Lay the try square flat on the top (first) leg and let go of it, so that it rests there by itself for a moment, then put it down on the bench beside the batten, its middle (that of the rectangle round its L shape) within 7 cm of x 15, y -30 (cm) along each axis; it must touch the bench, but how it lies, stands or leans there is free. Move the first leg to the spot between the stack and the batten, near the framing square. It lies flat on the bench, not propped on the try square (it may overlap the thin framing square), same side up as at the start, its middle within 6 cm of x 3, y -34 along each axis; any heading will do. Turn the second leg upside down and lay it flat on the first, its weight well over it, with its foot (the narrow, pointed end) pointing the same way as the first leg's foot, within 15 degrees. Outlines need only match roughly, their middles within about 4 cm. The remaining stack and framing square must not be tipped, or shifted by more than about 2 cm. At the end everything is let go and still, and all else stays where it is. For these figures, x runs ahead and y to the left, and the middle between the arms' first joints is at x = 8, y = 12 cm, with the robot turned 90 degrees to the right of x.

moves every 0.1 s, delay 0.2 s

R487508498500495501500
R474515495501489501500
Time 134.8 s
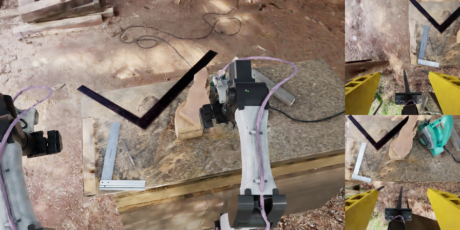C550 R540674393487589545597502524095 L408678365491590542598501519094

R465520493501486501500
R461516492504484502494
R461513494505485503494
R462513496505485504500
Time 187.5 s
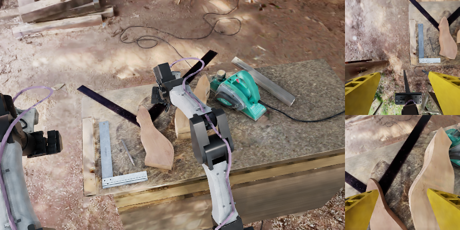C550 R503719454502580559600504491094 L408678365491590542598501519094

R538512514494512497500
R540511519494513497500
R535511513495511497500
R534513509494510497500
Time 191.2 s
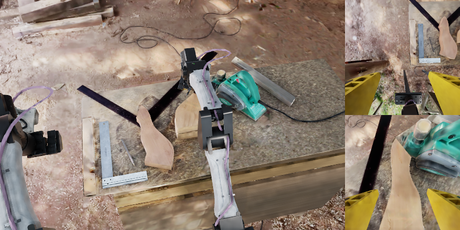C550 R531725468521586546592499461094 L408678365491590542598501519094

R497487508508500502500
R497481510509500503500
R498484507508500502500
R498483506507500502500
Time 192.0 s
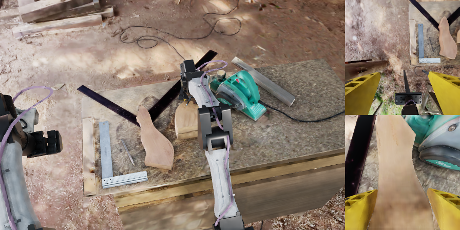C550 R531737466521588542592496462094 L408678365491590542598501519094

R498475506507500502500
R498474505507500502500
R498473505507500502500
R498473505506500502500
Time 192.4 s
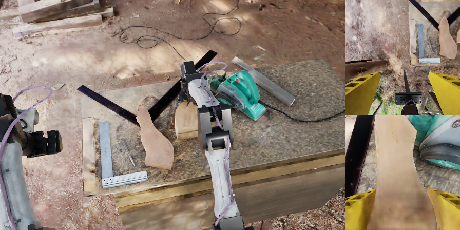C550 R531738467521588543592497462094 L408678365491590542598501519094

R498475505506500502500
R498482505504500502500
R498490504503500501500
R498498503
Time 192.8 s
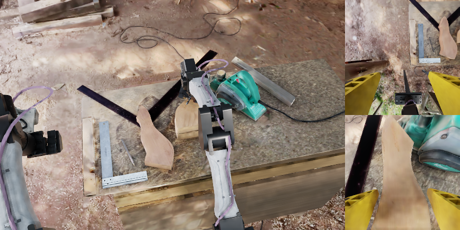C550 R531733467520586546592499461094 L408678365491590542598501519094

R499501501
hold
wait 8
R500502500499500500460
R500502500499500500460
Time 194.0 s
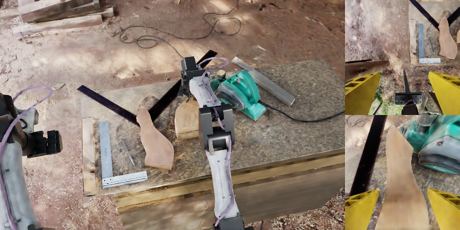C550 R531731468520585548592500462094 L408678365491590542598501519094

R499501500500500500460
R499502500500500500460
R499502500500500500460
R501502500500500500460
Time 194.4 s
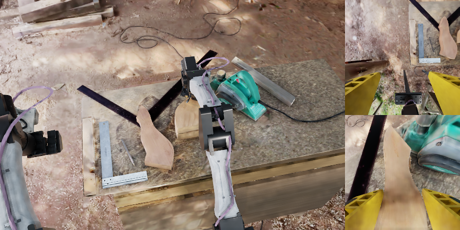C550 R531731468520585548592500461074 L408678365491590542598501519094

R500487500
R500472500
R500472500
R501478502
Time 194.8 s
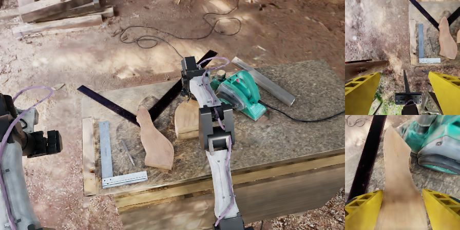C550 R531730468520586547592500461074 L408678365491590542598501519094

R501492499
R501499497
R501497499
R501496501
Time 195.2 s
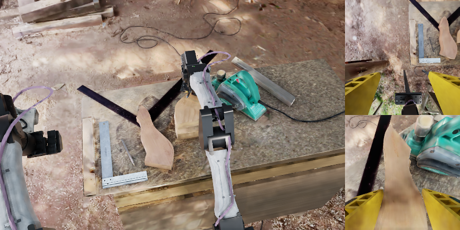C550 R531725468519586548592501462074 L408678365491590542598501519094

R501496502
R501496502
R501496502
R501496502
R501496502
R501496502
R501496502
R501497502
R501498502
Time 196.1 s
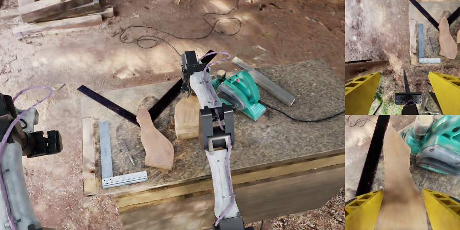C550 R531725468519586547592500462074 L408678365491590542598501519094

R501498501
R501498501
hold
hold
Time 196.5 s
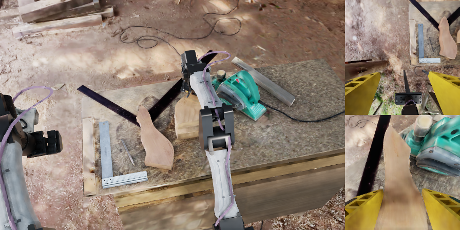C550 R531724468520586548592500462074 L408678365491590542598501519094

R495497496501499508490 L511506510501500493500
R489493492501498515490 L521511519502500486500
R487493490501498516490 L523512521502500485500
R482482483502498521490 L526516526502500481500
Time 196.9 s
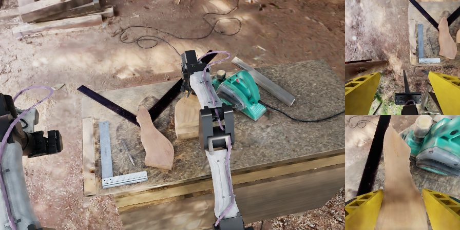C550 R530726468517586548592503462074 L409678366494590543598498518094

R477470480505498524490 L529516529503499478500
R478466483506498522490 L526513525503499481500
R476466485507498524490 L529513527504499479500
R474472487507498527490 L531513529504499478500
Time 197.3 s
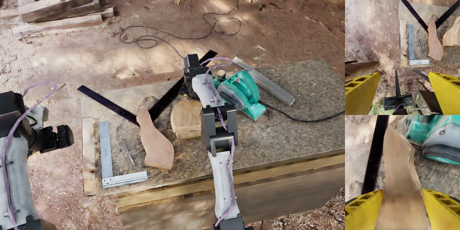C550 R527726463505589546592514462074 L416683372507590543597483518094

R479482487504498524490 L527510526504499481500
R476485483503497525490 L529512528504499479500
R473482483504497527490 L530512530504499478500
R475481483504497525490 L527510526504499480500
